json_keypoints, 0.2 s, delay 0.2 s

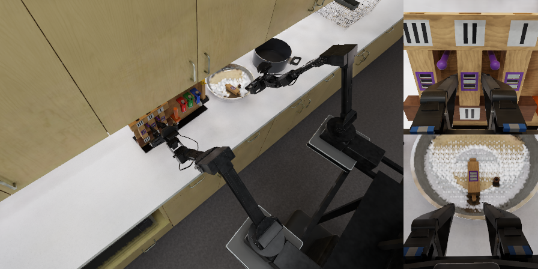R 500 -341 139, 75 -5 -66, -7 -100 0, 40. L 680 212 184, 99 -12 -8, -12 -99 0, 30. Camera 85 525 1132, 35 -39 -86, -75 -67 0
{"right": {"points": [410.0, -334.7, 219.1, 501.7, -311.1, 139.4, 497.4, -371.3, 139.5]}, "left": {"points": [560.9, 225.7, 193.7, 676.8, 186.9, 184.3, 682.6, 236.5, 184.2]}}

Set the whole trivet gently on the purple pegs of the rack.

{"right": {"points": [410.0, -334.8, 219.0, 501.7, -310.9, 139.3, 497.2, -371.9, 139.3]}, "left": {"points": [561.9, 225.6, 191.9, 678.6, 193.7, 182.3, 682.8, 229.7, 182.3]}}
